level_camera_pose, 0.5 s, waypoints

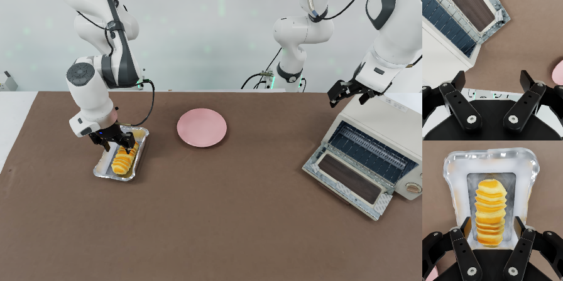R -296 795 530, 4 100 -1, -99 4 14, 72. L 413 554 549, 1 98 19, -99 3 -13, 87. Camera 872, 3 81 59, 100 -4 0
R426699383504600499401504514072 L603639387501598519401503487087

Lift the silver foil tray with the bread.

R414694387524597497404524513026
